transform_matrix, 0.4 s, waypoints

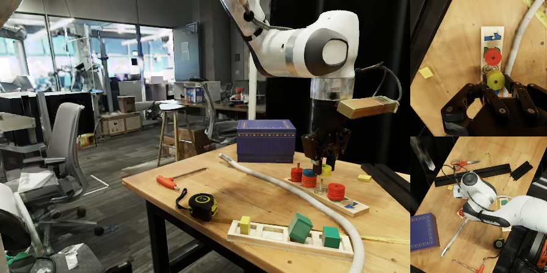R 670 1 77, 2 3 -100, -97 23 -1, 36. Camera 67 -297 316, 61 76 -24, 77 -63 -4
matrix: -0.232 -0.973 0.018 0.670 -0.972 0.232 0.027 0.001 -0.030 -0.011 -0.999 0.077; gripper: 0.036

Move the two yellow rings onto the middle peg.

matrix: -0.248 -0.969 -0.005 0.671 -0.969 0.248 0.004 0.003 -0.003 0.006 -1.000 0.080; gripper: 0.000
